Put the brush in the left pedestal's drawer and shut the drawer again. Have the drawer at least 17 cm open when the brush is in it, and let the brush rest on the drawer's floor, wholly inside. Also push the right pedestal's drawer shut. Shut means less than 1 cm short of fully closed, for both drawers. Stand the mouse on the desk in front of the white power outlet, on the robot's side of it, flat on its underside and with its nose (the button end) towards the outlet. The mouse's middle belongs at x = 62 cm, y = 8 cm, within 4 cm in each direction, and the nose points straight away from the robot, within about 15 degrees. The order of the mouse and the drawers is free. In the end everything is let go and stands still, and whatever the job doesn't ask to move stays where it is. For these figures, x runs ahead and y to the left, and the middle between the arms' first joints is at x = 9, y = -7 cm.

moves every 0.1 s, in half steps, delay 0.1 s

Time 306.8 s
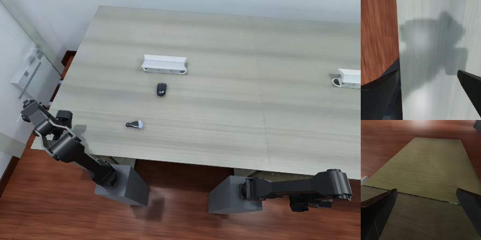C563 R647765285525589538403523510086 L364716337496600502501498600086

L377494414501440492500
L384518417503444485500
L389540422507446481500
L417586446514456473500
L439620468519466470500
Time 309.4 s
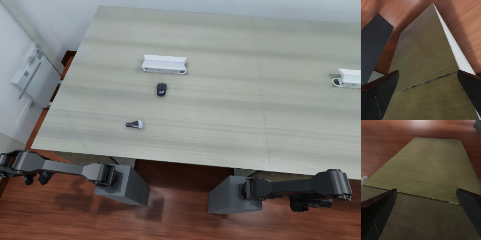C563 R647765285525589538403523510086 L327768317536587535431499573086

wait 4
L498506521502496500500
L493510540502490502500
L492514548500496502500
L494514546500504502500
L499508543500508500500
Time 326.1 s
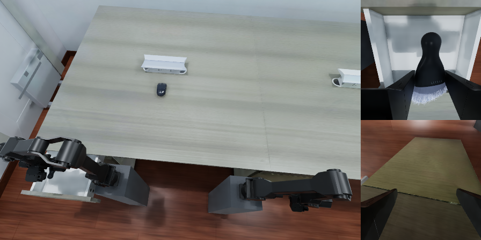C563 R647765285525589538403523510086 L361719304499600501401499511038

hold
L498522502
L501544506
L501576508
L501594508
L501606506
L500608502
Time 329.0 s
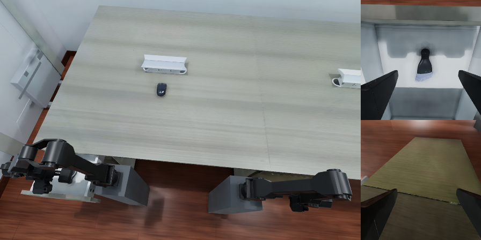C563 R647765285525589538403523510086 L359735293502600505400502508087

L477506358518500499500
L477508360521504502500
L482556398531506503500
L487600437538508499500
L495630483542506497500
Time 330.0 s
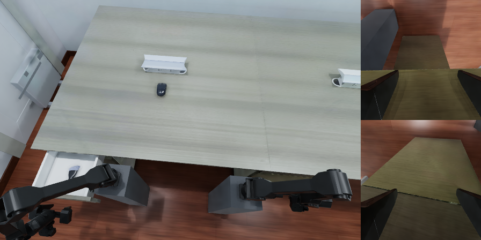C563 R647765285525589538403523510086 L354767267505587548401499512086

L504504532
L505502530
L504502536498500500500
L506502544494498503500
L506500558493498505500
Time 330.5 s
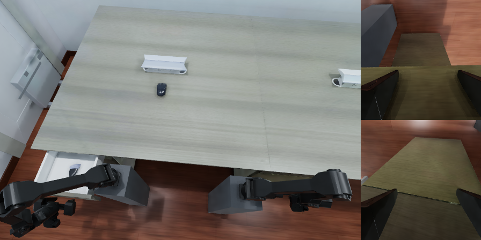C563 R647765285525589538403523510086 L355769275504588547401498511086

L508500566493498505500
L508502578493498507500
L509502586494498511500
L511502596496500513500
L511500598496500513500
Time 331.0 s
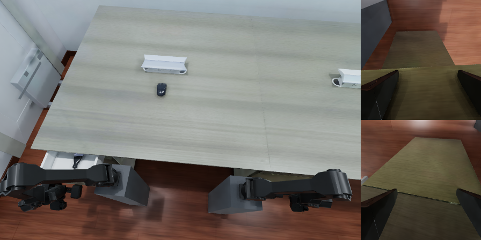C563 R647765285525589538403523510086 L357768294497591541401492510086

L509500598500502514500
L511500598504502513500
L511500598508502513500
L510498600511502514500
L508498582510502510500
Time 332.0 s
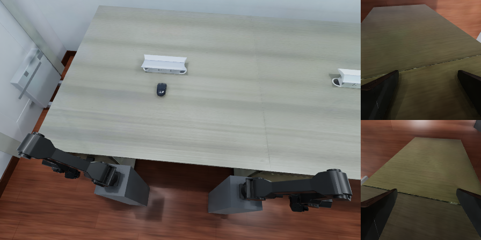C563 R647765285525589538403523510086 L361768329483587547404475511086

L499494494500502500500
L496490466496500501500
L495482438494500501500
L493480414490498502500
L493482426492498501500
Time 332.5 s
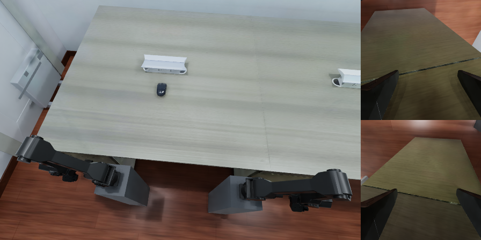C563 R647765285525589538403523510086 L360765319483588544404476511086

L494488446
L496494476
L497498492
hold
hold
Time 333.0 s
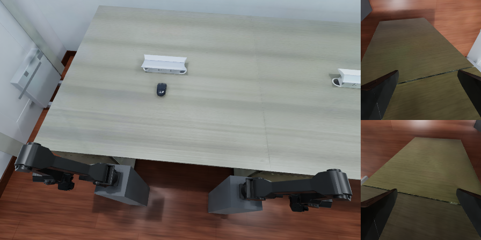C563 R647765285525589538403523510086 L359764313482589543404475511086

hold
hold
hold
hold
hold
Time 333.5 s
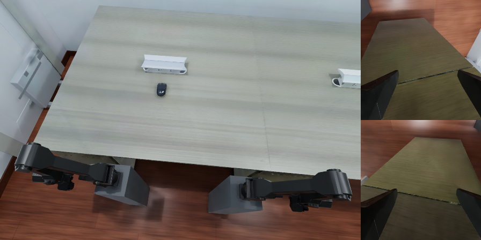C563 R647765285525589538403523510086 L359764313482589543404475511086

hold
hold
hold
hold
hold
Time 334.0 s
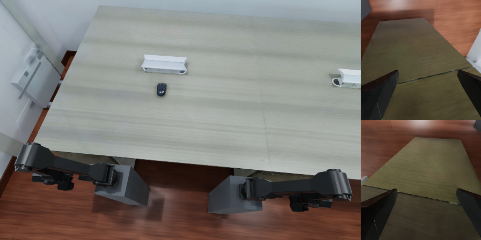C563 R647765285525589538403523510086 L359764313482589543404475511086

hold
hold
hold
hold
hold
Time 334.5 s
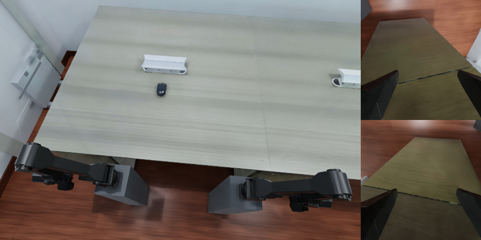C563 R647765285525589538403523510086 L359764313482589543404475511086

done
